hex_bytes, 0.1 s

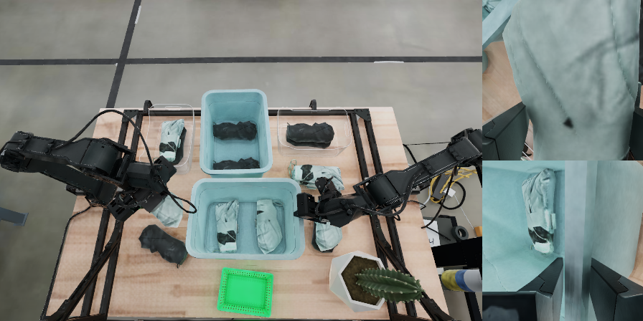R 155 760 173, -68 73 3, 73 68 -2, 16. L -249 719 216, 18 98 -4, -69 9 -72, 61. Camera 934, -1 91 41, 100 1 0

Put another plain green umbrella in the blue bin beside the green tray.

800800800800800800FFF83C7DB7EC800813835BF4
